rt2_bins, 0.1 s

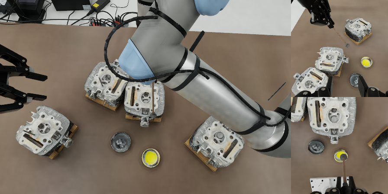R 480 -53 367, -36 -7 -93, -1 -100 8, 15. L 382 196 473, 18 -65 -74, -98 -16 -10, 44. Camera 210 -29 846, 40 -1 -92, 4 -100 3

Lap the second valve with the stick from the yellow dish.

0 128 128 128 128 128 128 255 128 128 128 128 128 128 127
